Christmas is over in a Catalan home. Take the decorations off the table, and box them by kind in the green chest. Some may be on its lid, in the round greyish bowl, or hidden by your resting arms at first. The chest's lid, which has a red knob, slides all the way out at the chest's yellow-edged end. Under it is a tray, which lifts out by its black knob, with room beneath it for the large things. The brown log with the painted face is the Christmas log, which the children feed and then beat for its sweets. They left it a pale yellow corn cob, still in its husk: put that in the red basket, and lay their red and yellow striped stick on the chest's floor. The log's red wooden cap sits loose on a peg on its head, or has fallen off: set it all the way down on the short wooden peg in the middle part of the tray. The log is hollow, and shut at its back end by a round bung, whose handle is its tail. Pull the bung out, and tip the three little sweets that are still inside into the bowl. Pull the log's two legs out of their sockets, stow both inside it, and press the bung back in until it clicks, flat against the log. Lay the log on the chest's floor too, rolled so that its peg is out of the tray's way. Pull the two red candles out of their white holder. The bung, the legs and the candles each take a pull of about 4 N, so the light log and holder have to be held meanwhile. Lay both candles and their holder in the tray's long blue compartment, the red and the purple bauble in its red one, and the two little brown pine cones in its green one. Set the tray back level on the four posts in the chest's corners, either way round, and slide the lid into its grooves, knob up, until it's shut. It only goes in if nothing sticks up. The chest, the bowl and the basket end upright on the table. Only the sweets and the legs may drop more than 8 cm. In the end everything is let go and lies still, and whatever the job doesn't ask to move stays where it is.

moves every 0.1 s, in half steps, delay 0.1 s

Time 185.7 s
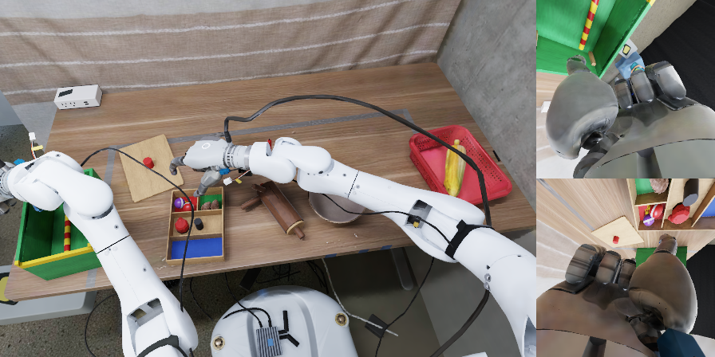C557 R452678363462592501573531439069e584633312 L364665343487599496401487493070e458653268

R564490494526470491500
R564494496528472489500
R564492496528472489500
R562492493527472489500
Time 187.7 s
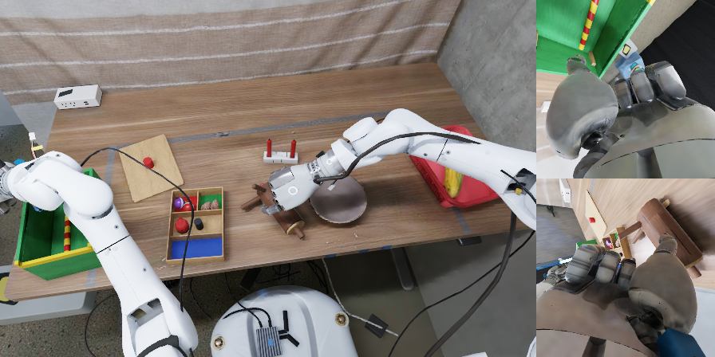C557 R509687356465580549588509547069e617611314 L364665343487599496401487493070e458653268

R518518493507492497500
R513516494507492497500
R509514496506494499500
R509512496504494499500
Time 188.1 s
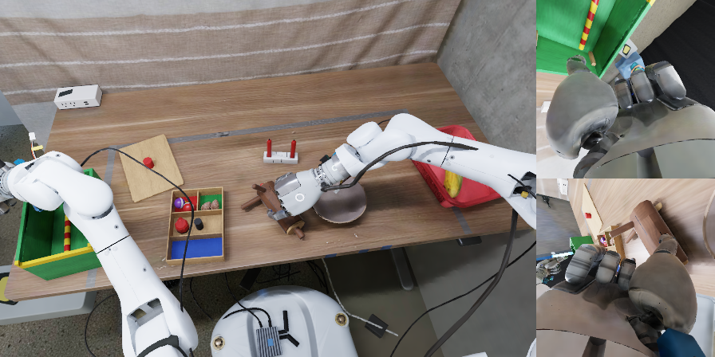C557 R512690356464578552585505553069e619611313 L364665343487599496401487493070e458653268

R511514494505494497500
R511512496505494497500
R509508498
R504504499
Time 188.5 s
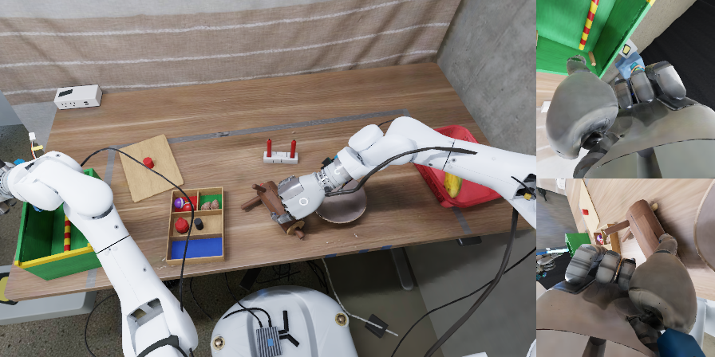C557 R515692355463577552583502556069e620611312 L364665343487599496401487493070e458653268

hold
hold
hold
R498508502502500500518
R495514503502500500518
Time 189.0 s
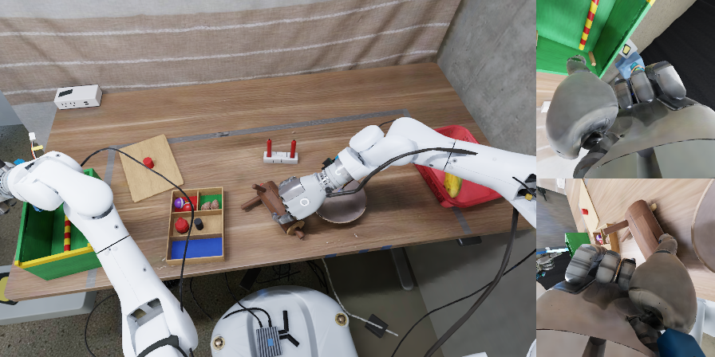C557 R515692355463576553583502556073e620611312 L364665343487599496401487493070e458653268

R493526505500500502508
R490532508
R493540507
R493544503
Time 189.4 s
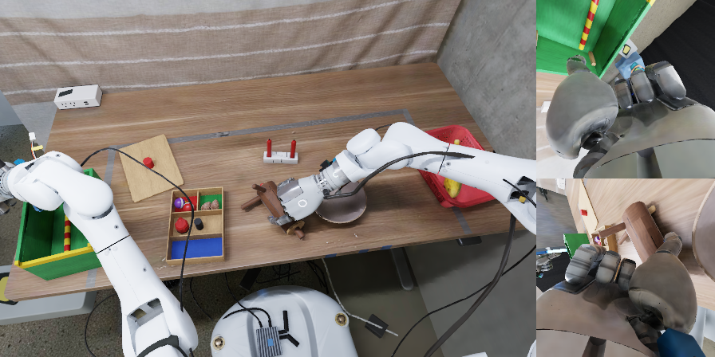C557 R514697357462576553583502556086e618613312 L364665343487599496401487493070e458653268

R496540499
R499532496
R498516498498500500460
R498506498498500500460
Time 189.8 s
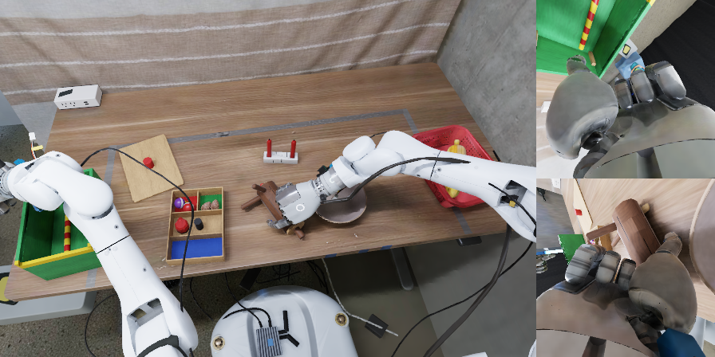C557 R513703357462576553583502556074e616616312 L364665343487599496401487493070e458653268

R498502500500500500460
R500502500500500500460
R500502500500500500460
R500502500500500500460
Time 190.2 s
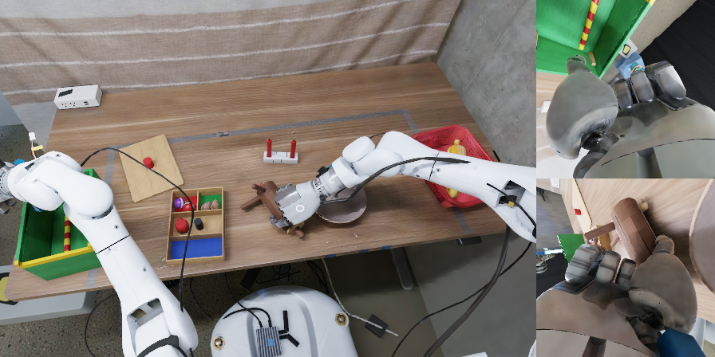C557 R513704357462576553583502556057e616616313 L364665343487599496401487493070e458653268

R500494500
R500488500
R500462498
R498436502
R496408509
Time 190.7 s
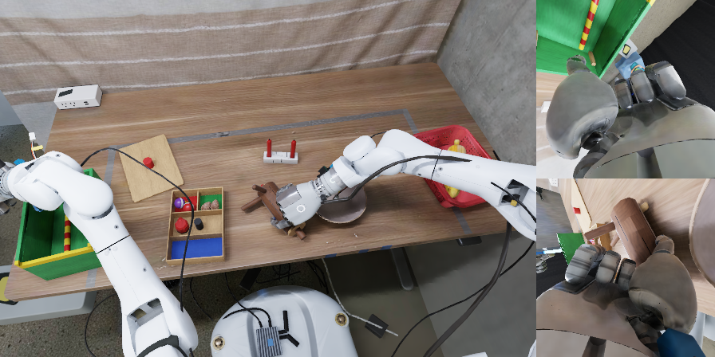C557 R514701356463577552583502556057e617615313 L364665343487599496401487493070e458653268

R496396509
R498412512
R498434510
R499466506
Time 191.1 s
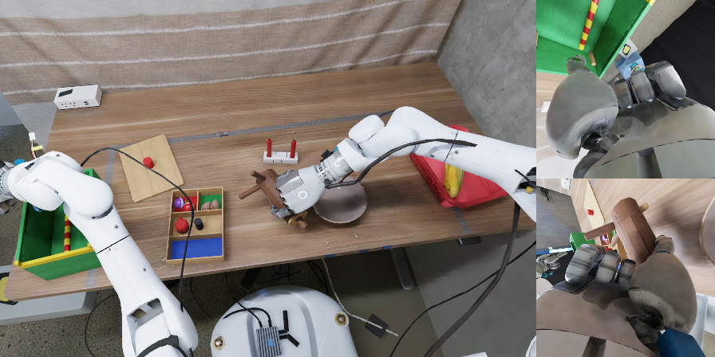C557 R513685356462577552583502556057e619608313 L364665343487599496401487493070e458653268

R497482506
R499492504
R499492504
R497492504
R498492502
R500494502
